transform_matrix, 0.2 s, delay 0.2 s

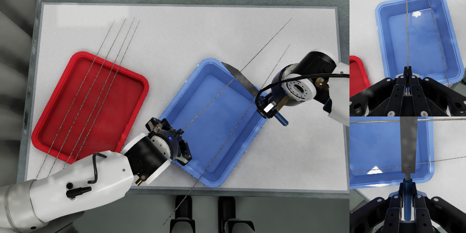R 431 -104 161, -4 8 -100, 73 -68 -8, 15. L 351 110 150, 31 -30 -90, -72 -70 -2, 4. Camera 290 113 837, 15 1 -99, 2 -100 -1
right matrix: 0.683 0.729 -0.038 0.431 0.730 -0.679 0.084 -0.104 0.035 -0.085 -0.996 0.161; gripper: 0.015
left matrix: 0.623 -0.716 0.315 0.351 -0.649 -0.698 -0.303 0.110 0.436 -0.016 -0.900 0.150; gripper: 0.004

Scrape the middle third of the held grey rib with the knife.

right matrix: 0.694 0.719 -0.030 0.404 0.719 -0.690 0.086 -0.077 0.041 -0.081 -0.996 0.173; gripper: 0.000
left matrix: 0.622 -0.717 0.316 0.351 -0.649 -0.697 -0.305 0.110 0.438 -0.015 -0.899 0.150; gripper: 0.002
